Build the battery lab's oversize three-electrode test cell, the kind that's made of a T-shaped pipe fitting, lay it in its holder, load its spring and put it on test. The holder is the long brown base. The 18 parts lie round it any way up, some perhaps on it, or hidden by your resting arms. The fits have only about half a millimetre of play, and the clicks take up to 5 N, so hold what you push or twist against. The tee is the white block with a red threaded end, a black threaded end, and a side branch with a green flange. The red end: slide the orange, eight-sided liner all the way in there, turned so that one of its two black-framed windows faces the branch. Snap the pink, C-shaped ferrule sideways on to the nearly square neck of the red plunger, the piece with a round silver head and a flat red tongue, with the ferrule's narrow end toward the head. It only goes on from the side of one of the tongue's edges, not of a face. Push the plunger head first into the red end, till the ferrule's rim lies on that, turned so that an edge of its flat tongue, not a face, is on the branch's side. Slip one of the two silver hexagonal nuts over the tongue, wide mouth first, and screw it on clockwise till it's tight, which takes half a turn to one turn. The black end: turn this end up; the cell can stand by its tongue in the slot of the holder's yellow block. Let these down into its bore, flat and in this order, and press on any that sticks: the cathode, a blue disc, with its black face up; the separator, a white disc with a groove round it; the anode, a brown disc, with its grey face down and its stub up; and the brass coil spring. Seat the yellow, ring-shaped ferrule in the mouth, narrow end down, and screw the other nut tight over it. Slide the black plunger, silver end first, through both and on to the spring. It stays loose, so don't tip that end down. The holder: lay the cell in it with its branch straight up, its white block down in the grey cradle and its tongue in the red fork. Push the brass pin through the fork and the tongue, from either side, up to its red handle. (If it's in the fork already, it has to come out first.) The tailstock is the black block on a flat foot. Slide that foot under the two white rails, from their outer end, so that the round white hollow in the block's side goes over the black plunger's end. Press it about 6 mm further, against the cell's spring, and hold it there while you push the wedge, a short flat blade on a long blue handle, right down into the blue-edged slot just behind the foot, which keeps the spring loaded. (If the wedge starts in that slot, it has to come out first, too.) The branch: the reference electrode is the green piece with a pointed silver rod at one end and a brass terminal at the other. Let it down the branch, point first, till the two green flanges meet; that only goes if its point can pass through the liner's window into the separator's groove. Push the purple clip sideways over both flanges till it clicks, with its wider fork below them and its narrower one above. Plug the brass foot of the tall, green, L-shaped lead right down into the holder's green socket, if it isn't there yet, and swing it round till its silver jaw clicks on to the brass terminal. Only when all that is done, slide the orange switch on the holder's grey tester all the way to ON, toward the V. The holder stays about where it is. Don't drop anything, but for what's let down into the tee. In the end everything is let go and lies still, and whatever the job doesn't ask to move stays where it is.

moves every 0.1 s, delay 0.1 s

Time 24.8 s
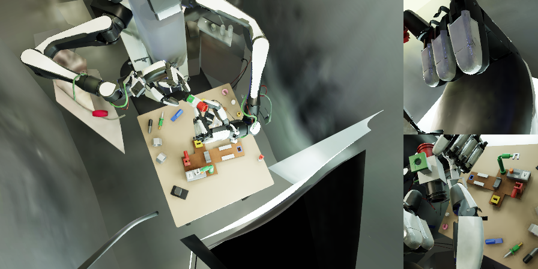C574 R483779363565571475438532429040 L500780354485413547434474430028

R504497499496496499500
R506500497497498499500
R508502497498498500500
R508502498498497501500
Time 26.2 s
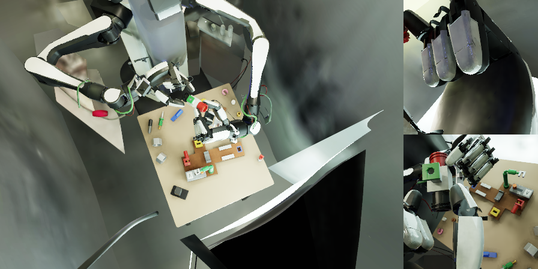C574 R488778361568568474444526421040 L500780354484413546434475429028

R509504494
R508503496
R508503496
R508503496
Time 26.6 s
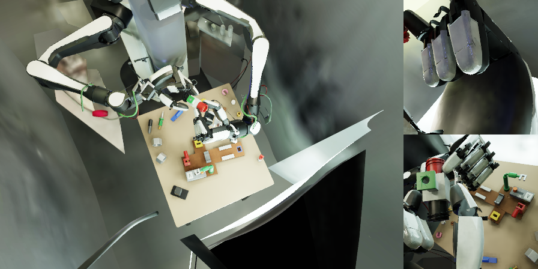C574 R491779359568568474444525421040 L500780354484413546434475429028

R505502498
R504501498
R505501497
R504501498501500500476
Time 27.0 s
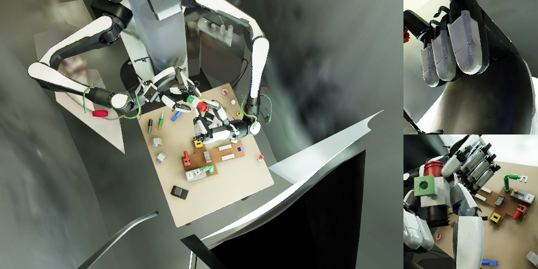C574 R493780358568568474444525421040 L500780354484413546434475429028

R502501500501500500476
R501501500500500500485
R500501500500500500492
R500500500500500500492
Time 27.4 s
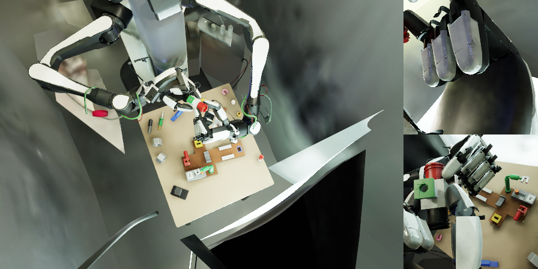C574 R493780358568569475444526421031 L500780354484413546434475429028

R500500500500500500492
hold
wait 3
L500500500500500500517
R500499500 L500501500500500500517
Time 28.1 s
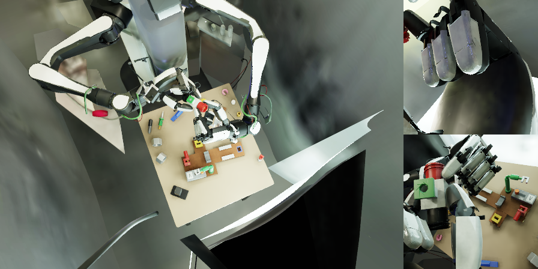C574 R493780358568568475445526421031 L500780354484413546434475429028

L503513493500500500510
L506526487500500499507
L507529485498496495500
L506526488495492491496
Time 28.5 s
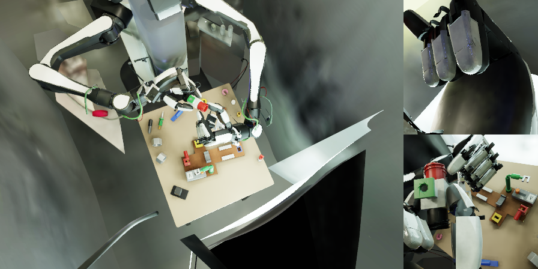C574 R494780358568569475445526421031 L503784351484413547435474429034

L509518491492490489500
L513514492491489487500
L515513493491489487500
L518511493491488487500
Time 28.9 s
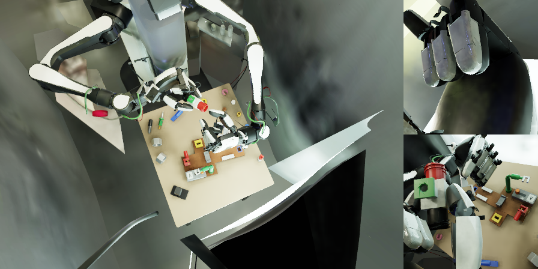C574 R494780358568569475445526421031 L506791348466422552440475424034

L518511493491488486500
L518512493491489486500
L519512492491489486500
L519512492490489486500
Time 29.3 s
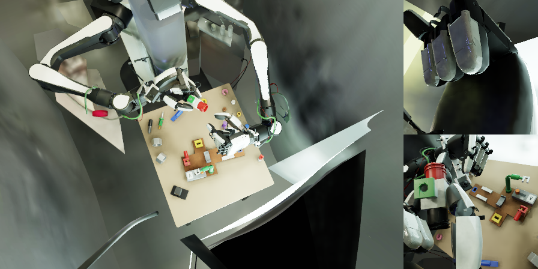C574 R494780358568569475445526421031 L511796346446437556447474419034

R501515501 L520512492491490486500
R501530501499499501490 L520512493491491486500
R500532502501499504490 L514508495494494491500
R502533503501498507490 L512506495495495493500
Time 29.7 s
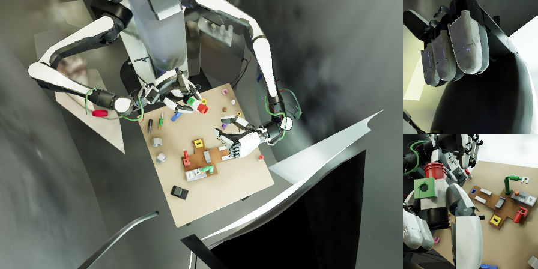C574 R494785357569568473444525421031 L517801343430455555452473417034

R505534504499496508490 L511509495494495491500
R506539505498494509490 L512510495494494490500
R506540505498494508490 L514509495494494490500
R506541505498494508490 L515509495494494490500
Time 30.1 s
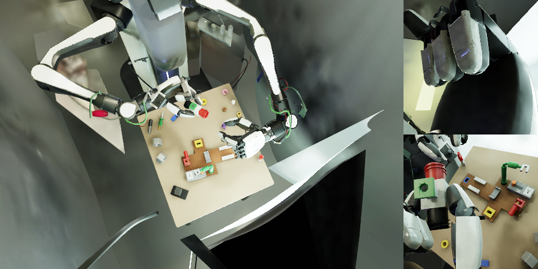C574 R495797358563573475446518418031 L521804342422468554454471416034

R506541506499494508490 L515510495494494490500
R506541506499493507490 L515510494494495489500
R506541507499493507490 L515510494494495489500
R506541506499494507490 L515509494493495490500
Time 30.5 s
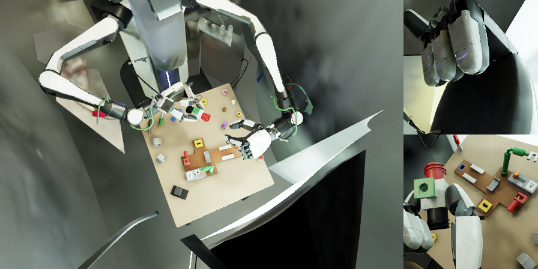C574 R496812359558578477450511414031 L526808340415484551456469416034

R507541507499494506490 L515510495494495489500
R507541507499493505490 L516511494494495489500
R506541507499493505490 L516510494494495490500
R506541507499493505490 L515510495494496489500
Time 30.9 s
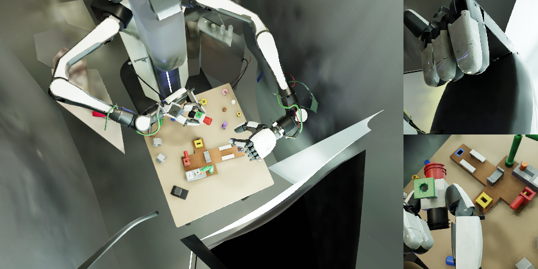C574 R498825360554581478455506411031 L530811338412498547456468416034

R507541507499493504490 L516511495494496488500
R507540508499494504490 L516510494494496489500
R506541508499494504490 L516511494494497489500
R506541508499494503490 L517513494494497487500
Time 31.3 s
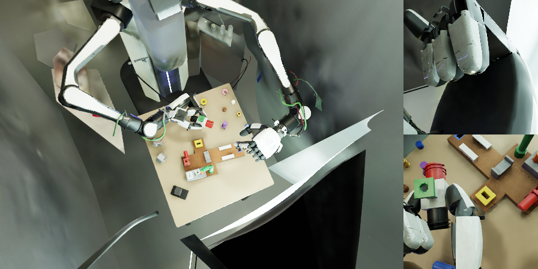C574 R500841361551584480462501407031 L536816335411518541455466417034

R505535506499496502490 L515511494495497489500
R503532506 L517511493494497488500
R501532505 L520515492492497485500
R501522504 L523516491492497483500
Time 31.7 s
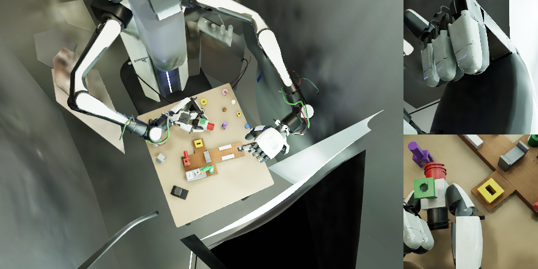C574 R502853362551584480466498406031 L542821332414537536452466419034

R500511504 L523517492493497483500
R501503504 L523516491493498483500
R500501503 L523516492493498483500
R500501503 L522516491493499483500
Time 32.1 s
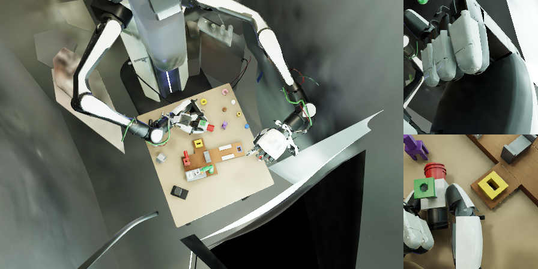C574 R502858362550585481466498406031 L551827329425560528446469421034

R500501503 L521517492493500483500
R500500502 L521518491494500483500
L521518491495500483500
L520520491495501482500
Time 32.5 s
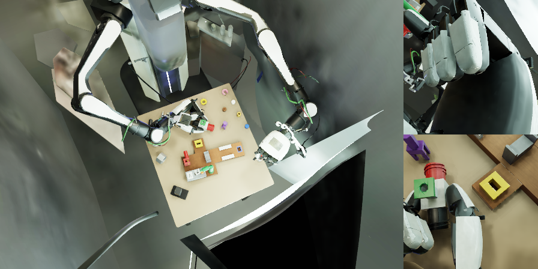C574 R502857362550585481466499406031 L560833325441578520440474424034

L520519491495501482500
L519520492496502482500
L517519493497502484500
L511514495499501489500
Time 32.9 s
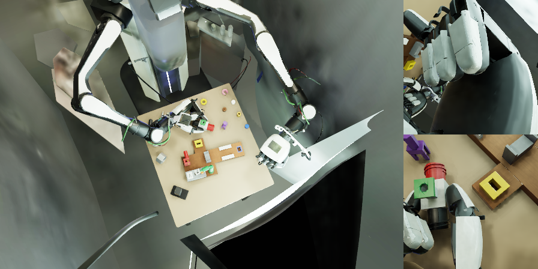C574 R502857362550585481466499406031 L568840322463592514433484428034

L509512496499501491500
L509511496499501491500
L509510497499501491500
L507509497499501493500
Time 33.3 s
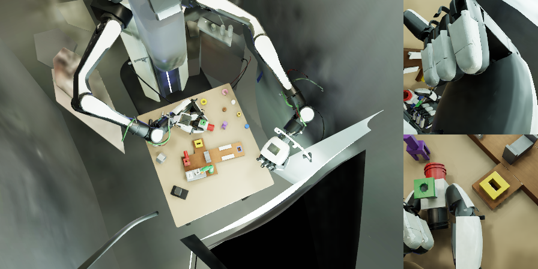C574 R502857362550585481466499406031 L572844320475596513430491429034

L506507498499501494500
L504506499500500496500
L500507501500500496500
L498507503500501496500
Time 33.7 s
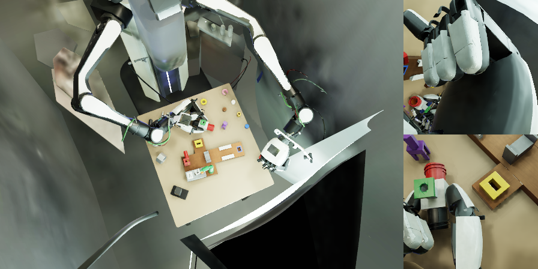C574 R502857362550585481466499406031 L574846319482598511430495429034

L496508505500501496500
L500505504
L503502504
L504500502
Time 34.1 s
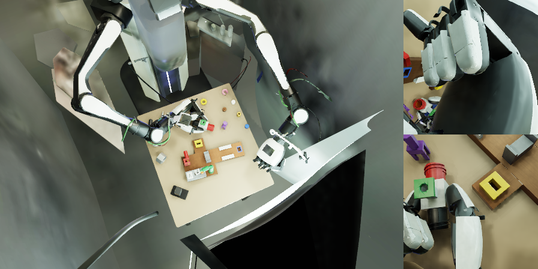C574 R502857362550585481466499406031 L571848320485598511428497430034

L504500501
L503501501
L503501501
hold
R500502500
R500504500
R501505500500499500490
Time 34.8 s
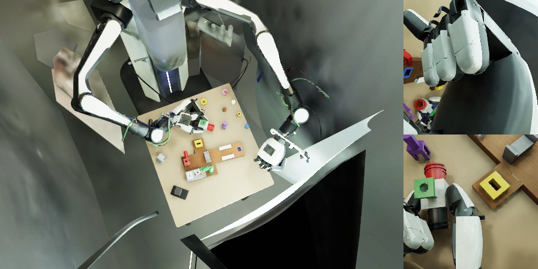C574 R502857362550585481466499406031 L572848320486598511429497430034

R501505500
R501503500
hold
hold
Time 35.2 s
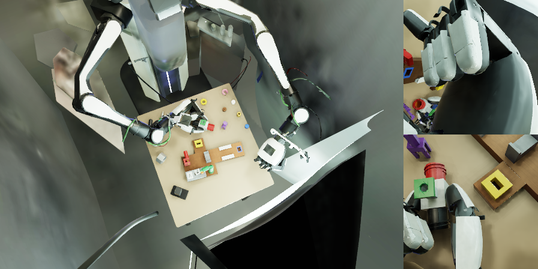C574 R502859363551584482468499405031 L572848320486598511429497430034

hold
R499501499500500500519
R499501499500500500519
R497487499500501501517
R495472498500501501515
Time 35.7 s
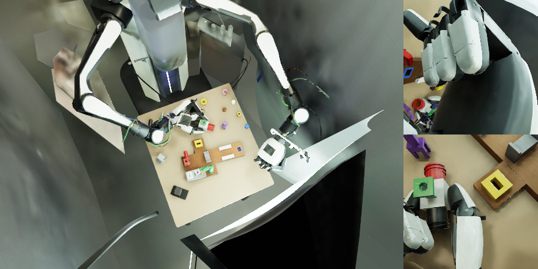C574 R502859363550585482467499405036 L572848320486598511429497430034

R492463496502505504512
R488464492505511508508
R484469490505513510506
R482473490505513510505
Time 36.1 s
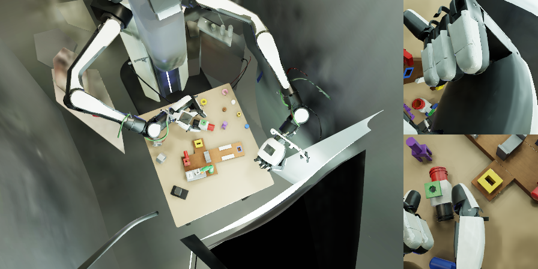C574 R499849363539591485459502409045 L572848320486598511429497430034

R482476490505513509505
R482478490505513509505
R482480490505513510500
R483481490504513510500
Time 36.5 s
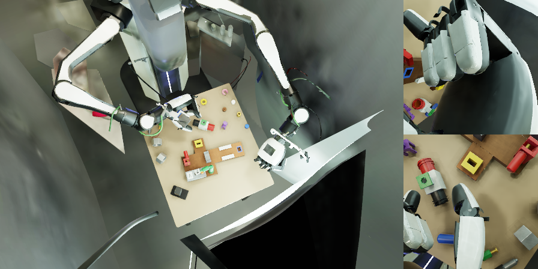C574 R492842360521597489443503418046 L572848320486598511429497430034

R484482490504513510500
R484484491505513510500
R485485491505513509500
R485487491505513509500
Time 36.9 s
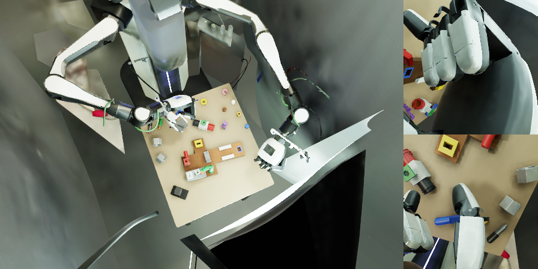C574 R486838358504600495431499428046 L572848320486598511429497430034

R485489492505513509500
R485491492505512509500
R486493492505512509500
R485495492505512510500
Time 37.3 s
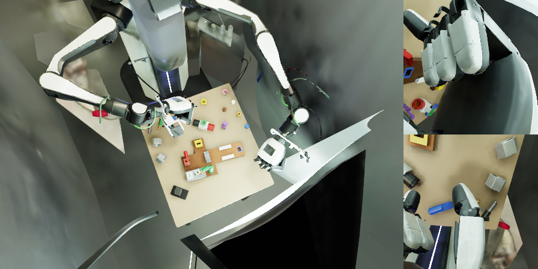C574 R478835355486599506418492444046 L572848320486598511429497430034

R485498492506512510500
R486499492506512510500
R486502491506512511500
R486503491505512510500
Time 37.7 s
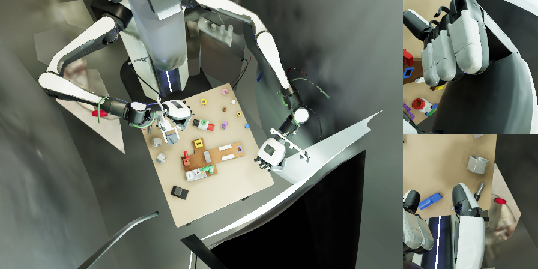C574 R471835352473594520411483459046 L572848320486598511429497430034

R486505492506511510500
R485507493506511511500
R485509492506512511500
R485510492506512511500
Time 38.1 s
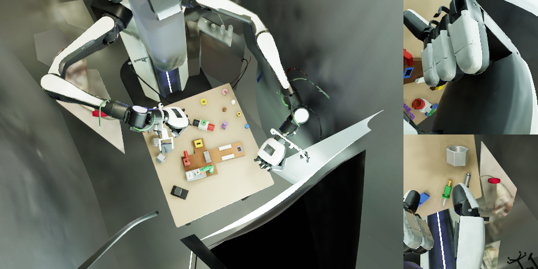C574 R465837350463586534408472472046 L572848320486598511429497430034

R485512492507512512500
R483515492507512512500
R484517492506511512500
R486516493506510510500
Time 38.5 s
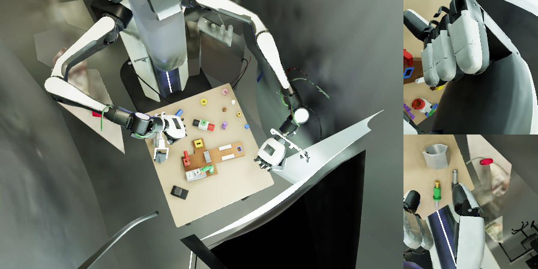C574 R459841347458576549410459485046 L572848320486598511429497430034

R490512495504507508500
R493511497503505505500
R496511499502503503500
R497510499501502502500
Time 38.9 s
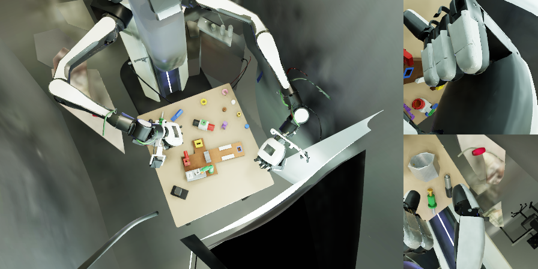C574 R455846346456569557413451491046 L572848320486598511429497430034

R498509499501502502500
R498508499501502502500
R497508499501502502500
R498508500502502501500
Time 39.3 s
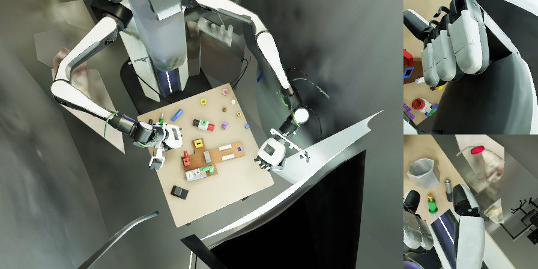C574 R454850345455567559414449492046 L572848320486598511429497430034

R498505500
R499503500
hold
hold
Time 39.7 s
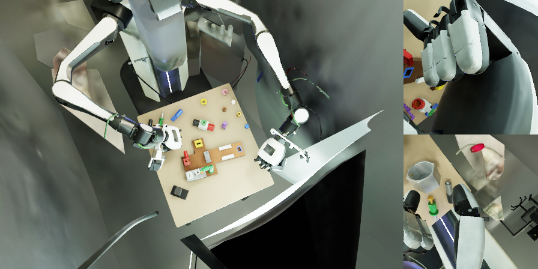C574 R454851345456566561414449493046 L572848320486598511429497430034

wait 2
R501507500 L491503502
R503513500 L482505504
R502510500 L484504505
R501509501501500501500 L485503506
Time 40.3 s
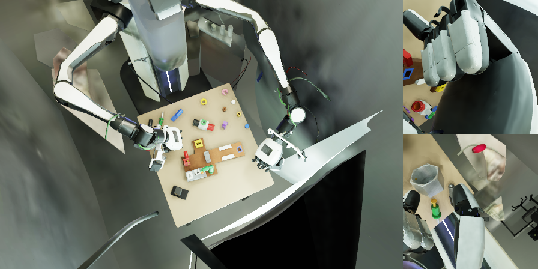C574 R454853345456566561414449493046 L571849320487599510430498429034

R499510500 L487503507
R498510500 L490503507
R498507499 L490503508
R498504499 L492503507
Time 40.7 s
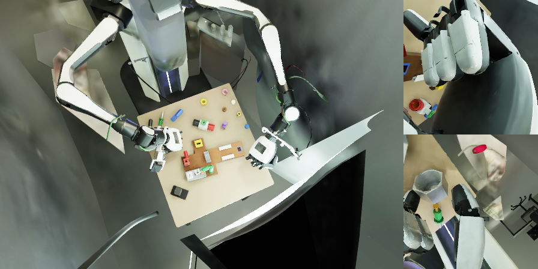C574 R454857345455565561415448493046 L564850323486598511429498430034

R498503499 L494502507
R497504499 L495502506
R497504499 L496501505
R497503499 L496502504
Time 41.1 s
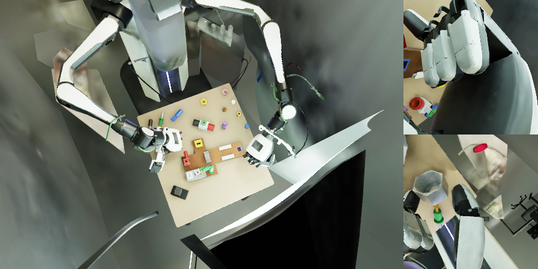C574 R454858345456565562414449493046 L562851325486598511429498430034

R498503499 L496502504
R498503500499500501476 L497501503500500500474
R498503499499500501476 L498500502500500500474
R497503499499499501485 L499500500500500500485
